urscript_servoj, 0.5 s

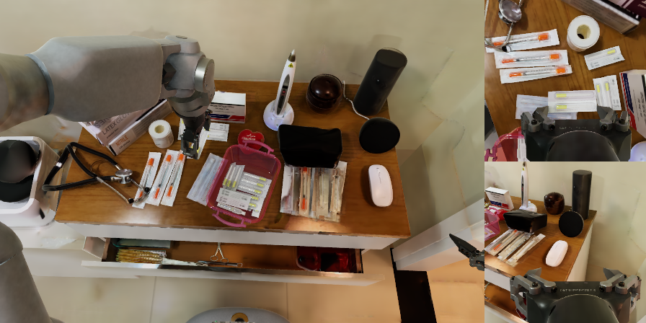R joints -144 48 110 121 55 -32 -49, 294 -463 165, 73 31 -60, 37 -93 -3, 102. L joints 118 75 -59 -90 116 -18 -49, 508 105 88, 5 -1 -100, 96 -27 5, 81. Camera 91 -9 852, 44 1 -90, 3 -100 0
servoj([-2.5076, 0.8349, 1.9213, 2.1128, 0.9515, -0.5580, -0.8579]) # right
rq_move(0) # right
servoj([2.0607, 1.3169, -1.0352, -1.5689, 2.0205, -0.3126, -0.8507]) # left
rq_move(52) # left

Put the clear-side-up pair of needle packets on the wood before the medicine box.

servoj([2.2308, 1.3188, -1.0497, -1.5096, 2.1346, -0.2862, -0.7997]) # left
rq_move(65) # left
